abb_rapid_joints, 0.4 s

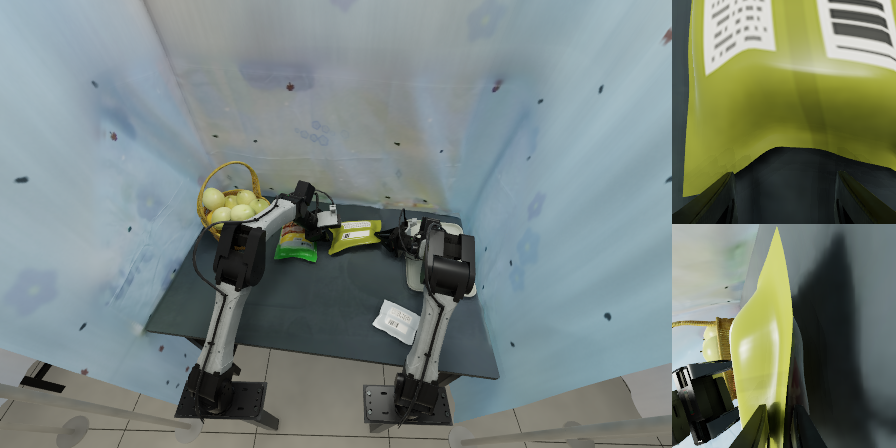R joints -14 130 73 14 -65 50, 499 -196 41, 51 81 -29, -17 -24 -96, 14. L joints -18 140 117 -43 26 65, 513 -9 35, 21 -52 -83, -98 -10 -19, 50. Camera -99 -60 799, 65 2 -76, 2 -100 0
T_ROB_R: MoveAbsJ [-13.8,130.5,72.6,13.7,-64.8,49.8], vmax, fine, tool0;
T_ROB_R: g_MoveTo 13.6;
T_ROB_L: MoveAbsJ [-17.6,140.2,116.6,-42.9,25.8,64.5], vmax, fine, tool0;
T_ROB_L: g_MoveTo 49.8;

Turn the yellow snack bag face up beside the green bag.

T_ROB_R: MoveAbsJ [-13.8,130.5,72.6,13.6,-64.6,49.8], vmax, fine, tool0;
T_ROB_R: g_MoveTo 8.6;
T_ROB_L: MoveAbsJ [-18.3,141.9,116.2,-42.6,26.1,64.9], vmax, fine, tool0;
